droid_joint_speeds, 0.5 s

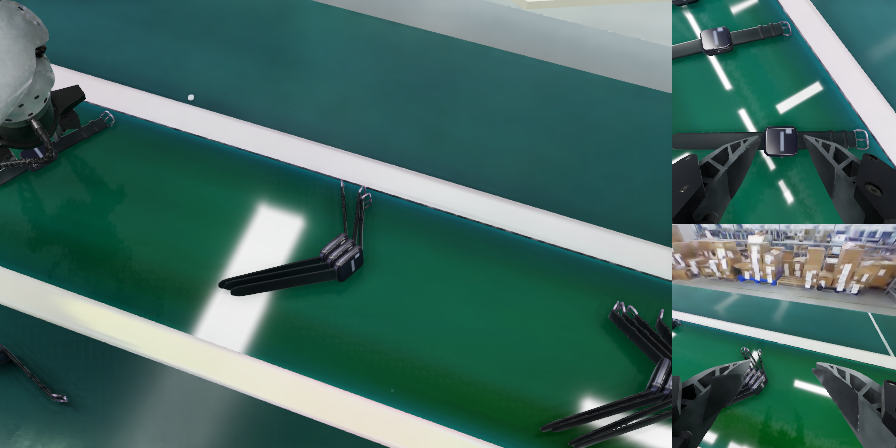R joints -91 -83 117 -119 -27 52 61, 466 -296 153, 80 22 -56, 26 -96 -1, 79. L joints 13 -46 24 -27 -159 31 42, 516 584 18, 18 30 -94, 86 -51 0, 52. Camera 96 15 784, 50 19 -85, 36 -93 0

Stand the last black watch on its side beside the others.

[0.00, 0.00, 0.00, 0.00, 0.00, 0.00, 0.00, 0.00, 0.00, -0.01, 0.00, 0.03, -0.01, 0.01, 0.01, 0.48]
